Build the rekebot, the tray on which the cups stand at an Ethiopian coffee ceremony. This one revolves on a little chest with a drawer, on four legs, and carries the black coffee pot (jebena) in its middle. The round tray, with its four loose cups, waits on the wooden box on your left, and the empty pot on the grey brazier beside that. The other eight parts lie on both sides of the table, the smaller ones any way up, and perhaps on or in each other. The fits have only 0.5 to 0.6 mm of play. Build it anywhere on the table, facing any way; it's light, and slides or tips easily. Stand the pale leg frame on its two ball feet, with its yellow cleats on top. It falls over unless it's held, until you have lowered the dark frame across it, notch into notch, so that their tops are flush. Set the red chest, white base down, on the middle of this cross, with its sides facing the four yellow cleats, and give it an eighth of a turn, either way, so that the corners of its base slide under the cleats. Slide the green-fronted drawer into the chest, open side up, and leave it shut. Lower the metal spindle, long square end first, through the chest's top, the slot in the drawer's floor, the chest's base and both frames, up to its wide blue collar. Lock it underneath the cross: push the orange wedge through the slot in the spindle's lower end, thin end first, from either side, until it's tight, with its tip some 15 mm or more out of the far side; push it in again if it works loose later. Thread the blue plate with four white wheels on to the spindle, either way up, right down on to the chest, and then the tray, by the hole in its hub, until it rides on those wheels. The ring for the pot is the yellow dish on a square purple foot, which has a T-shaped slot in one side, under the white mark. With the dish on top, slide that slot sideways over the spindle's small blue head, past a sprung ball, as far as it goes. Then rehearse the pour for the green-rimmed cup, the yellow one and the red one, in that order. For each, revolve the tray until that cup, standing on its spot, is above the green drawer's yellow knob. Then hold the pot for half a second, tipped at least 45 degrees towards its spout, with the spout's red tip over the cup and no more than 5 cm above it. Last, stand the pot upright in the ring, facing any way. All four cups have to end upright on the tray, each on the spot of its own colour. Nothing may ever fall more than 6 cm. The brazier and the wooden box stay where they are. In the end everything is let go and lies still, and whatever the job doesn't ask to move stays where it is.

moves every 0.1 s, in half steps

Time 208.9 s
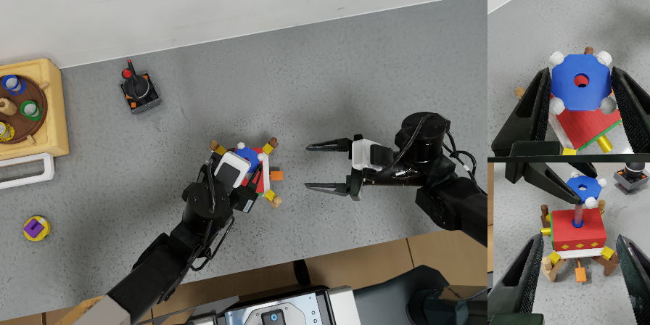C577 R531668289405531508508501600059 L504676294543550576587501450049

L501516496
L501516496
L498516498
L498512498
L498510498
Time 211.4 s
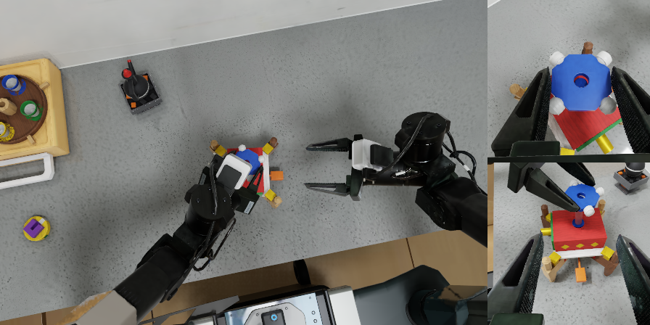C577 R531668289405531508508501600059 L505679294543550575587501450049

hold
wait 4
L498500498
L497498495500500498490
L495498493
L493502493
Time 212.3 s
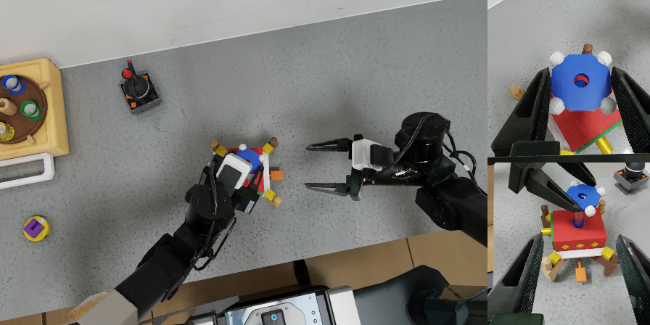C577 R531668289405531508508501600059 L505678294543549576587500451049

L495504493
L495504493
L497504493
L497502495
hold
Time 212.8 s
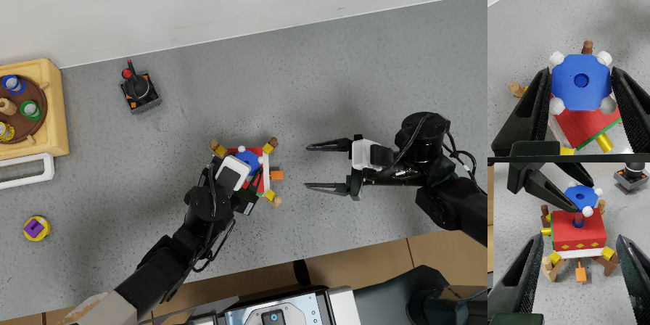C577 R531668289405531508508501600059 L504679294543550576587500451049

hold
L498516500
L498530502
L498544502
L496550501
L496546499
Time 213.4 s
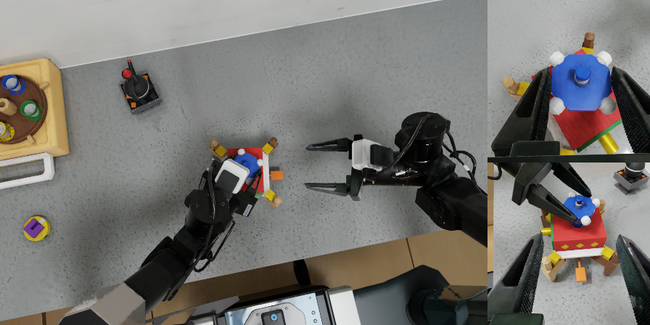C577 R531668289405531508508501600059 L504685294543549576587500451049

L496532499
L498524500
L498522502
L498522502
L498522500
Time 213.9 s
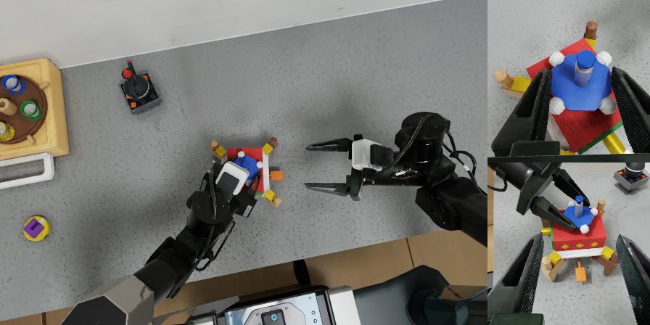C577 R531668289405531508508501600059 L504690293543549576587500451049

L498518500
L498518500
L498518502
L498514502
L498508500
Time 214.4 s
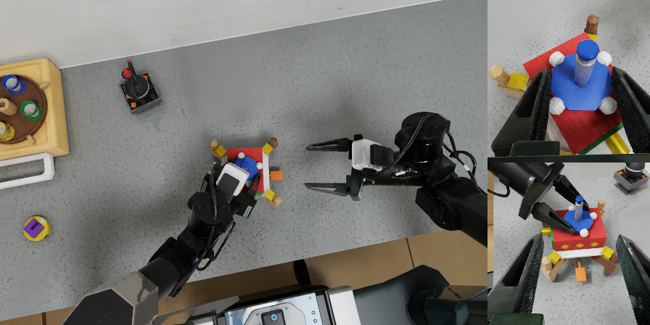C577 R531668289405531508508501600059 L504692294543549576587500451049

L498506500
L498506502
L498504502
L498504502
L498504502
L498504502
hold
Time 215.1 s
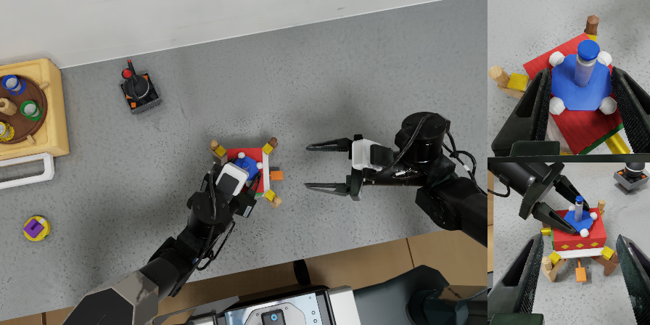C577 R531668289405531508508501600059 L504692294544548576587499450049

hold
hold
L500502500500500502514
L500502500500500502514
L500502500500500502512
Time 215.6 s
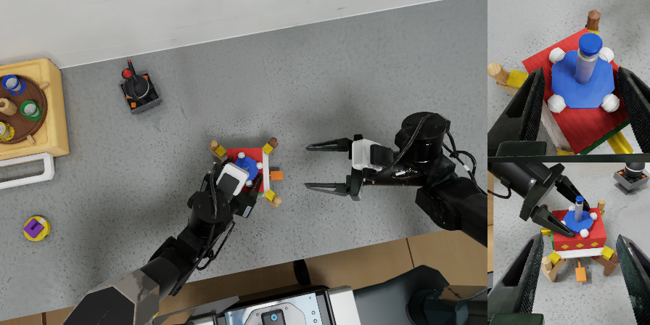C577 R531668289405531508508501600059 L504693293543550575587500450061

L502494500
L502492500
L502494500
L502496500
L502496498
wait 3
R499508506501492504500 L498490491
R500518512500484508500 L493482482
R507540528498474518500 L482466468
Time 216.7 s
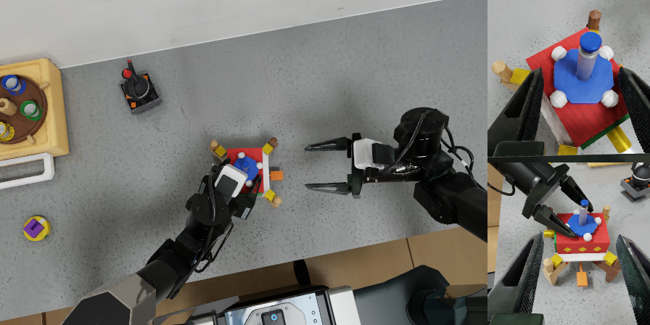C577 R531668289403525499499499600059 L503691292542550576587500451062

R515554540497468526500 L474458458498498498500
R518560542492476521500 L453458479498490500500
R517554536491486513500 L438462504496482499500
R508532520495494507500 L416474534494472501500
R504514511 L401480556492466500500
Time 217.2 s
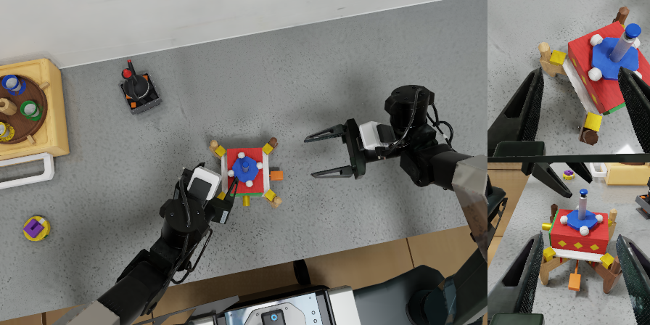C577 R534677295402511483483500598059 L489685291532554578593500462062

R502506502 L394480563492464500494
L389482558492464500494
L386480549492464498494
L383480544492462498500
L382482538494462499500
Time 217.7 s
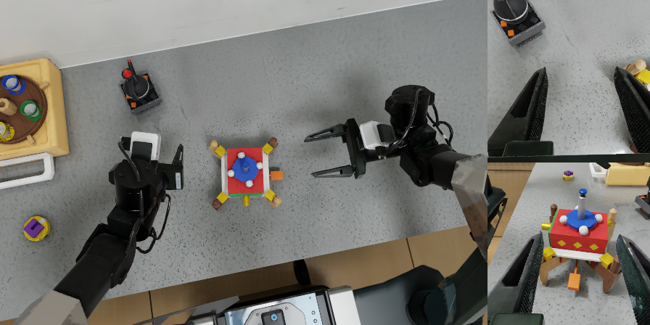C577 R534677295402510483483500598059 L462681303508560579600498492055

L383484536492464500500
L384492538492466500500
L387494547494466499500
L386508549492466498494
L388514553492468498494
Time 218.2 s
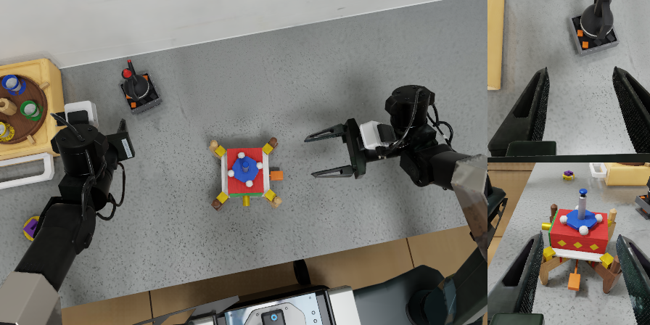C577 R534677295402510483483500598059 L436679313486565575598498520051

L384516548494470499495
L384516542494470499500
L380516531494468499500
L379516525496470499500
L378518517496470497500
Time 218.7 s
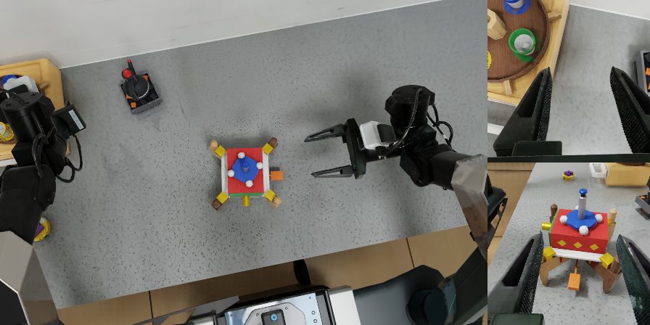C577 R534677295402510483483500598059 L408683321469568566590499543048

L378520510495470497500
L381520503495472497494
L386520500496474499494
L415516497498480500500
L444512497498486498500
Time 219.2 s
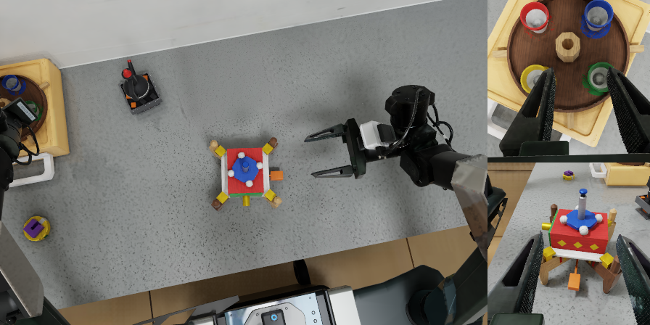C577 R534677295402510483483500598059 L383687321457571556580500560042

L474506497498492498500
L490500500
hold
hold
hold
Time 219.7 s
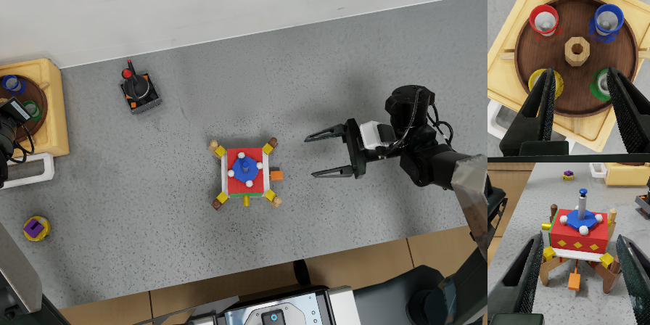C577 R534677295402510483483500598059 L382687321457571555579500562042

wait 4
L497508505
L494514511500502500500
L486528520
L482532521
L484532521
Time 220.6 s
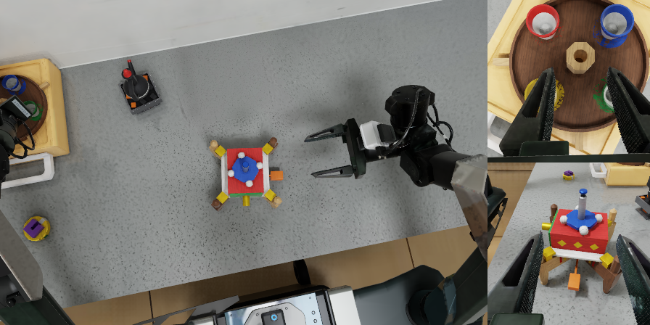C577 R534677295402510483483500598059 L379693324457572554578500562042

L486524518
L489516516
L491512515
L493510513
L494508509
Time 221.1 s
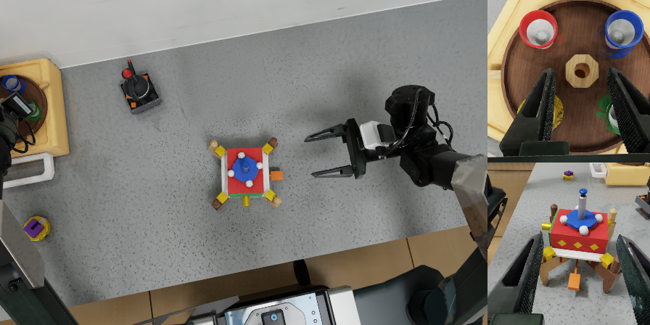C577 R534677295402510483483500598059 L377697327457572554578500562042

L494510509
L494510509
L496508507
L497504504
L497500504
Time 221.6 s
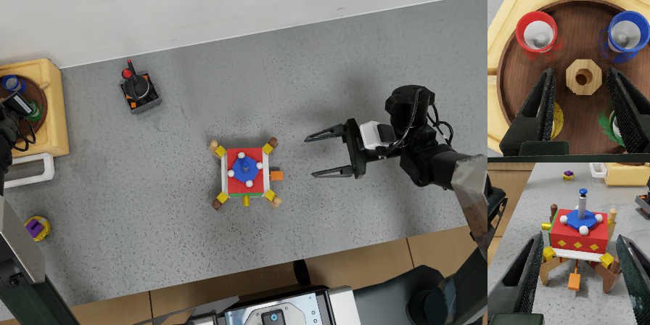C577 R534677295402510483483500598059 L376699328457572554578500562042

L499500504502502500460
L499500504502502500460
L500500502500500500471
L500498502500500500474
L500500500500500500474
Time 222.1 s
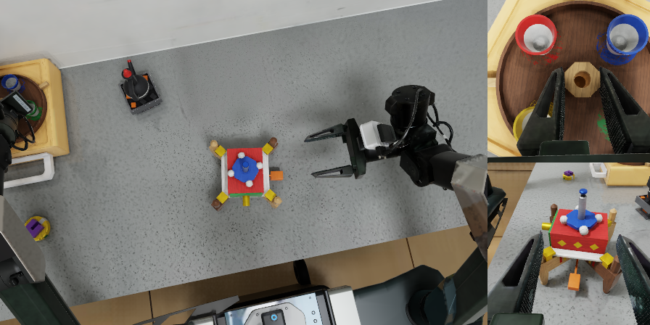C577 R534677295402510483483500598059 L375698329457572555578499562027

L500498502502502500474
hold
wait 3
L500490500
L500478500
L506462501
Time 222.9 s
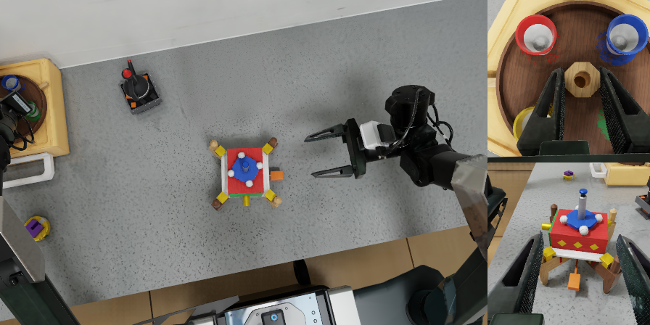C577 R534677295402510483483500598059 L376698328458573554579500562027

L511450504502502500490
L530440502504508501490
L546436493504514503490
L565438488504520503490
L572446486504522501490
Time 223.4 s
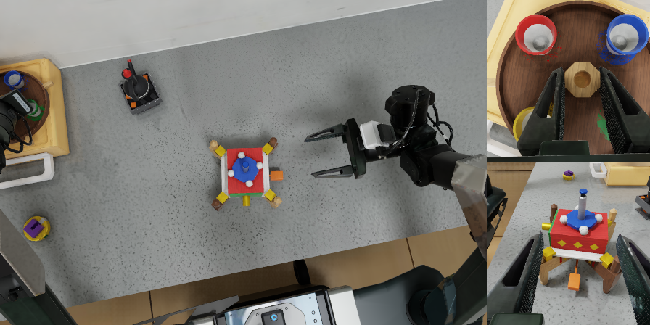C577 R534677295402510483483500598059 L384687326463573558584500554027

L565456488504520501490
L564458486504520501490
L568456485504520501490
L566458485502520502490
L568456487502520502490
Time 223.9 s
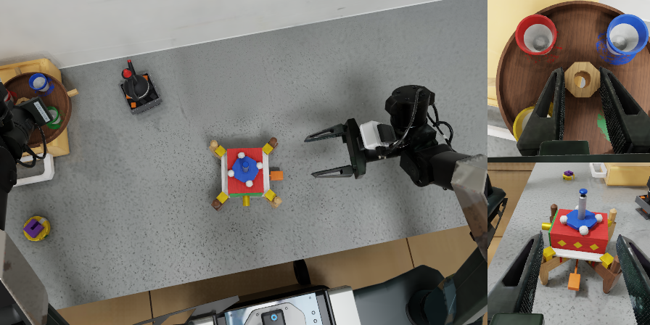C577 R534677295402510483483500598059 L398680322473573563592500540027

L571458483502520500490
L569460483502520500490
L569460483502522500490
L571460483502522500490
L567460483502520500490
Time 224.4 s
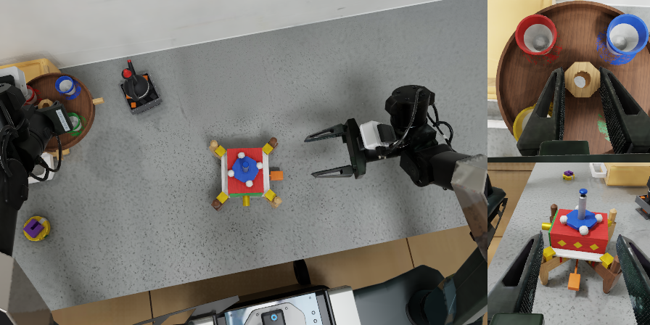C577 R534677295402510483483500598059 L414672318484573567597499524027

L571464481504520501490
L573470480504522501490
L571474483502522500490
L571478483502522500490
L575484482502524500490
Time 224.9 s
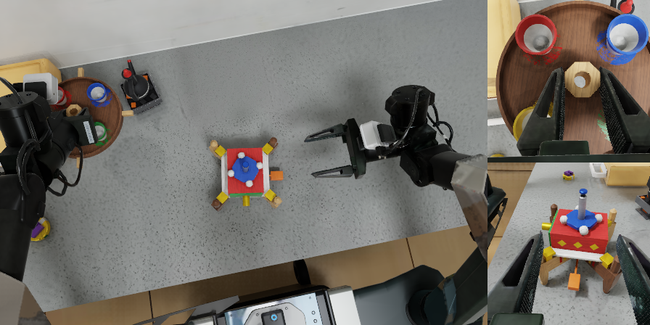C577 R534677295402510483483500598059 L429668314496573568600499507027

L573486482504522501490
L573488482504522501490
L577490481504524501490
L573490480502524498490
L575490480502524498490
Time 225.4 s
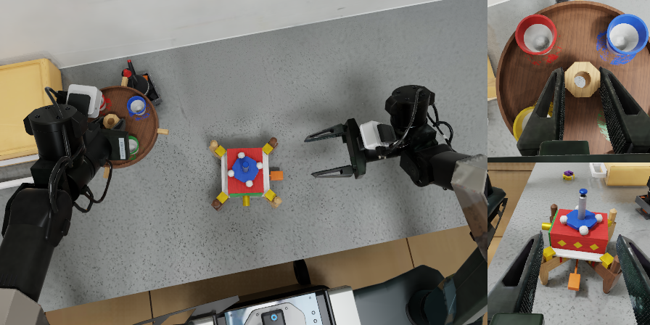C577 R534677295402510483483500598059 L446668310509573568599499488027

L575490480504522501490
L573490480504522501490
L573490480502524500490
L575490480502524498490
L573492480502522498490
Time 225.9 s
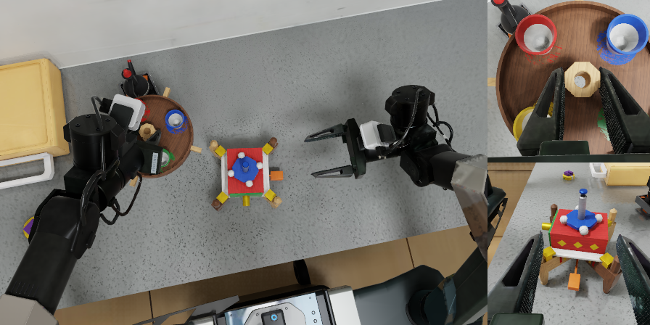C577 R534677295402510483483500598059 L462668305521573565595499470027

L575492480502522500490
L578494479502524500490
L575496480502524500490
L575496480502524500490
L577496481502524500490
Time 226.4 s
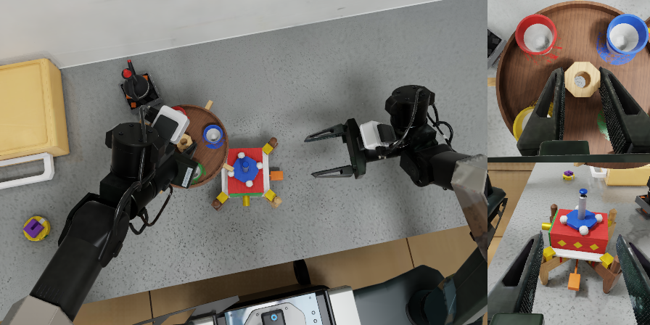C577 R534677295402510483483500598059 L479669300532573560588500453027

L575492480502522498490
L573492480502522498490
L569492481502522500490
L562494484500520500490
L547492489500514498490
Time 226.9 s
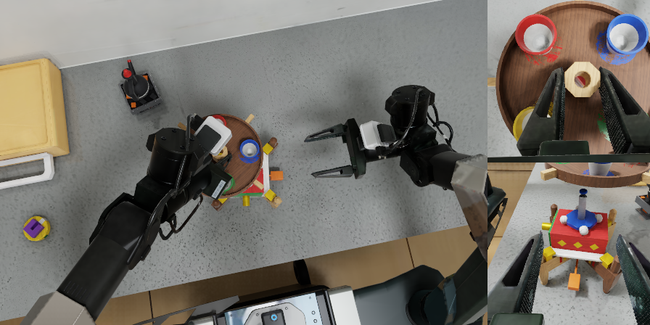C577 R534677295402510483483500598059 L494669296542573554579499439027

L538496491502510498490
L533498490502510498490
L530500492502510498490
L524500492502506500490
L522500494502506500490
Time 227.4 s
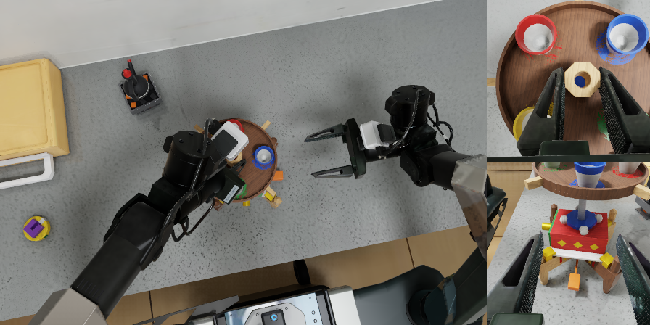C577 R534677295402510483483500598059 L500670294546573551575499434027

L522498494502506498490
L515496497
L513500496
L513506496
L511504496
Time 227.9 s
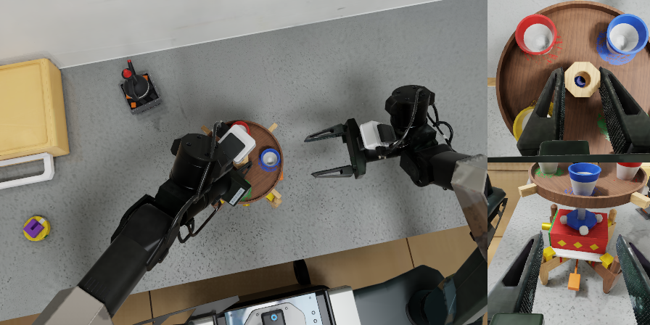C577 R534677295402510483483500598059 L502671294547573550574499432027

L507498497
L504496499
L504494499
L504494501
L504494501
L504494499
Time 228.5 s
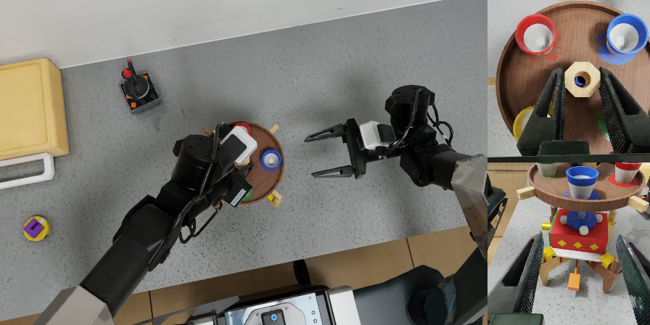C577 R534677295402510483483500598059 L503671294547573550573499432027

L502496498
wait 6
L504502501
L506506501
L506512501
L506518501
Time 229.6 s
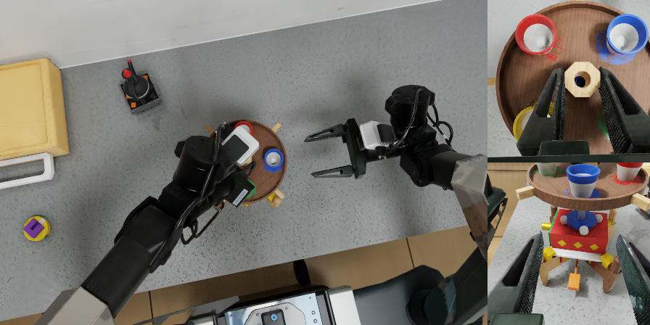C577 R534677295402510483483500598059 L504671294548571551573500432027

L504516499
L502518498
L502518498
L502516498
L500514498
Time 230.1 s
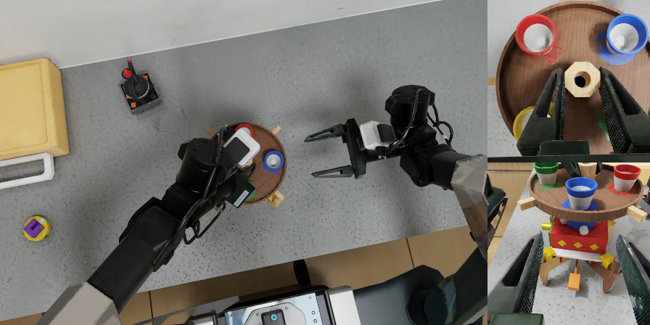C577 R534677295402510483483500598059 L504674294548572551573500432027

L502512498
L502510498
L500510498
L498508500
L498506500
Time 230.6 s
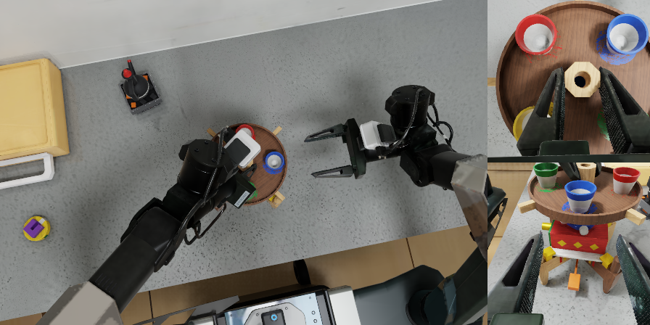C577 R534677295402510483483500598059 L504675294548572551573500432027

L500504500
L500506500
L498506498
L498504500
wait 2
L498512500500500502508
L498522502
L498532502
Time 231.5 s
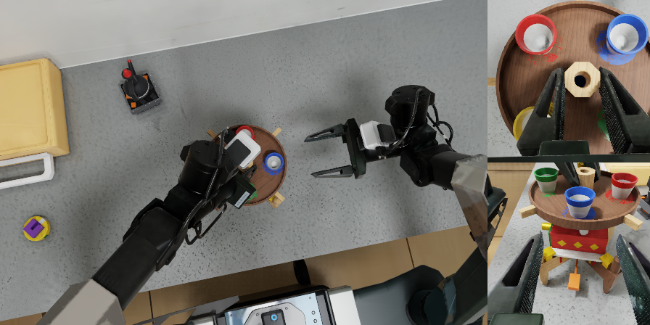C577 R534677295402510483483500598059 L504677293547572551573500432027

L500534500
L498530500
L498522502
L498518502
L498516502
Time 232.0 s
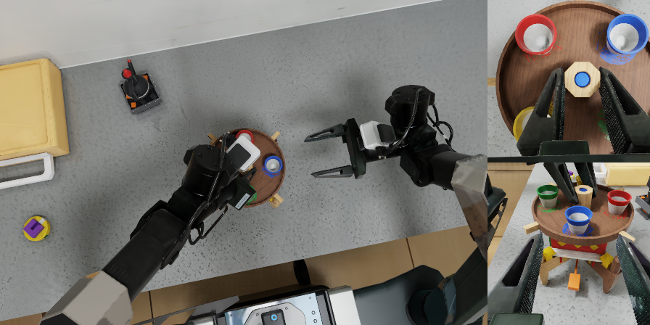C577 R534677295402510483483500598059 L504683293547572551574500432027

L498516502
L498514502
L498512502
L498512502
L498508502
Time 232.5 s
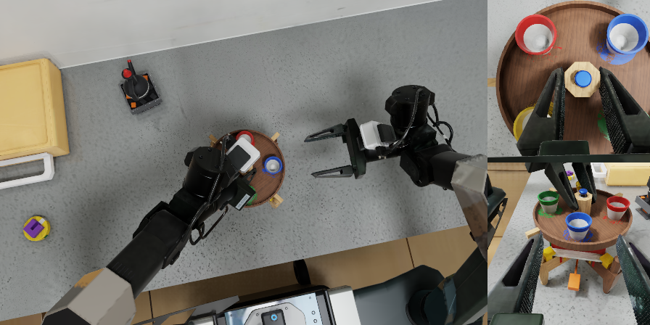C577 R534677295402510483483500598059 L504685294547572551574500432027

L498506502
L498504502
L498504502
L498502502
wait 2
L500496500500500500514
L502488498500500500505
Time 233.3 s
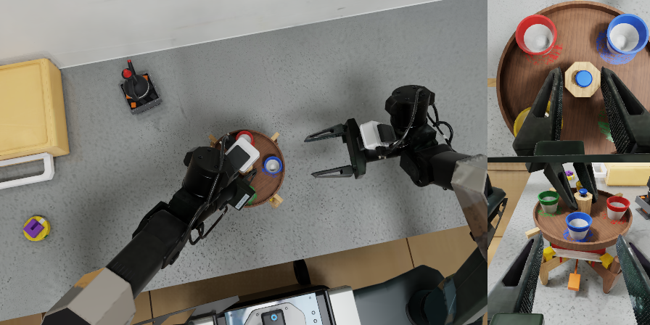C577 R534677295402510483483500598059 L504685294547572551574500432033

L502484498
L504480499
L502482500
L502482500
L502486498
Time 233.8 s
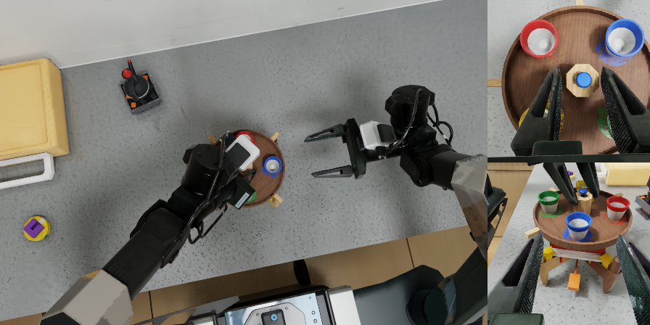C577 R534677295402510483483500598059 L504683294547572551574500432032

L504490499
L502494498
L502496498
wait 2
L500490498
L499482496
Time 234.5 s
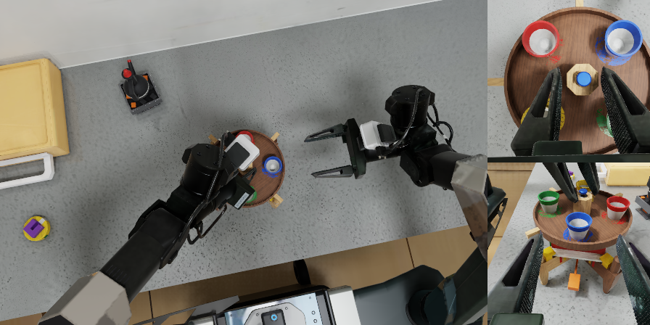C577 R534677295402510483483500598059 L504682294547572551574500432032

L488462489502498498500
L478448486502496498500
L458452473494482501507
L443466466487470502507
L427492457481456504513
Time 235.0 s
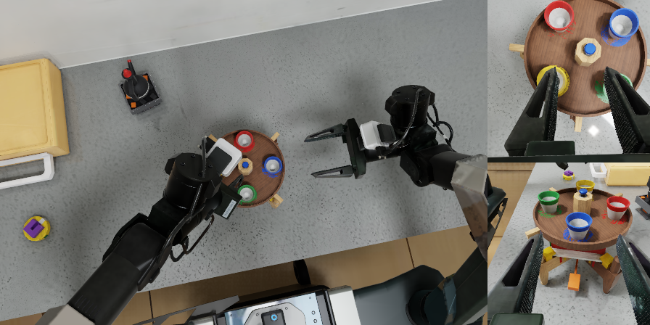C577 R534677295402510483483500598059 L495673288538575554584497445040

L416506453478442508510
L405526457478436510512
L401532466482434511508
L404550489486434511508
L407564508489436512505
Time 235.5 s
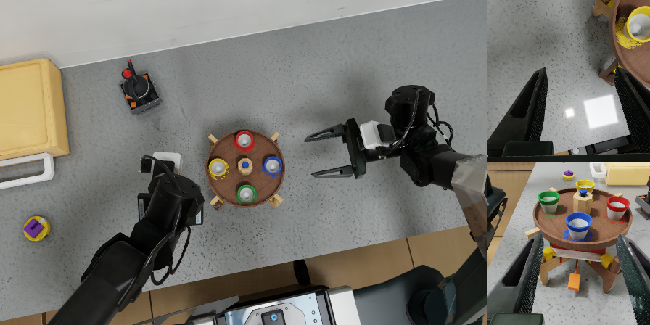C577 R534677295402510483483500598059 L472679282501584554600499501056

L407572516491436513505
L405580516491436515500
L404576512497436516500
L401572507499436516500
L396568498500438518505
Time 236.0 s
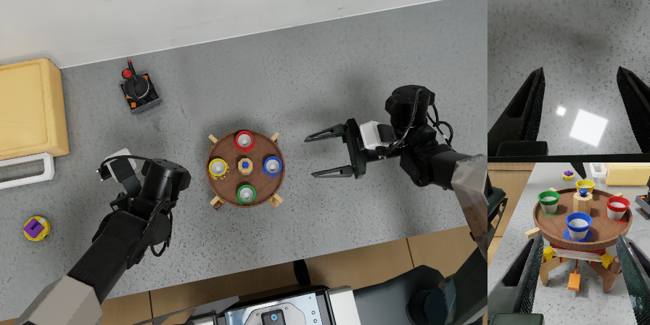C577 R534677295402510483483500598059 L448694284462583542583510555061

L395564494504438521505
L395560483508438522506
L394558477509440524500
L392554467511442527500
L394552461513442529500
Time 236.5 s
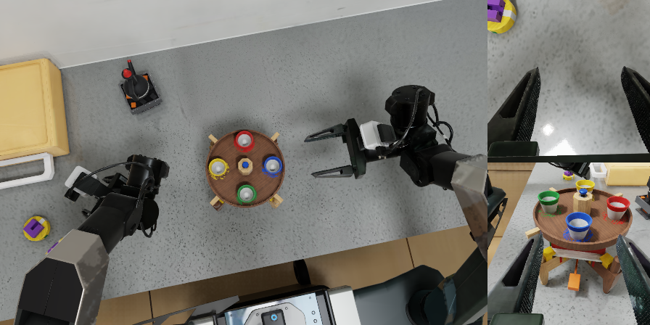C577 R534677295402510483483500598059 L423706280429567521540513591067

L395546453516444532505
L398544449518448534505
L405538443517454536506
L412532440517456536500
L436524451511468527500
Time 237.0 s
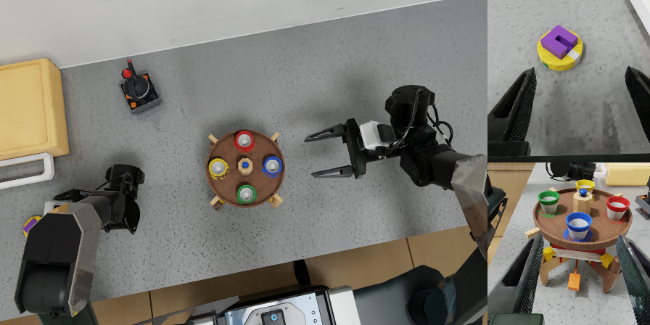C577 R534677295402510483483500598059 L400714269409541497496498600074

L456518465504480519500
L479510482502492509500
L494508491
L499504496
L498502498
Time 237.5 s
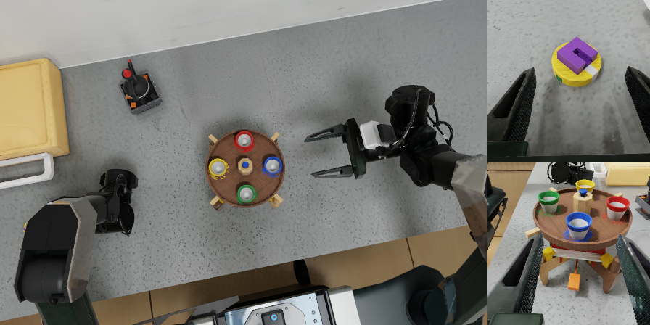C577 R534677295402510483483500598059 L396715266407535493491496600074

hold
L498504498
L498502498
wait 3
L494506499498500502500
L488512498
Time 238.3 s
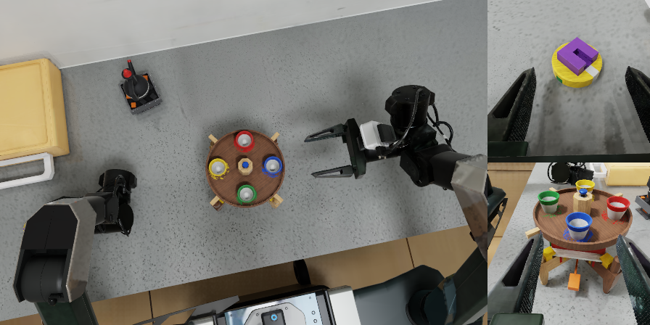C577 R534677295402510483483500598059 L395716266407535493491497600074

L476522495496498501500
L471524494
L473522495
L476516495
L482514497
